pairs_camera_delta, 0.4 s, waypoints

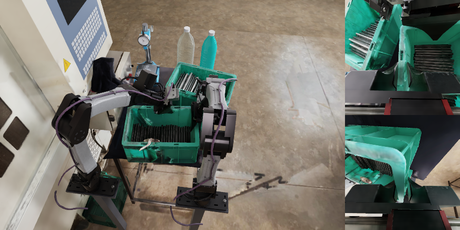R 95 60 1019, -34 54 77, 94 22 26, 25. L -5 -29 1051, 82 23 53, 2 91 -42, 24. Camera 956, 0 -62 -79

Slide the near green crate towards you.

R: position x=+46 y=-10 z=-11 rotation rx=+1.8 ry=+5.8 rz=-2.7 grip=-25 | L: position x=+47 y=-28 z=+3 rotation rx=+6.5 ry=+4.9 rz=-2.0 grip=-24
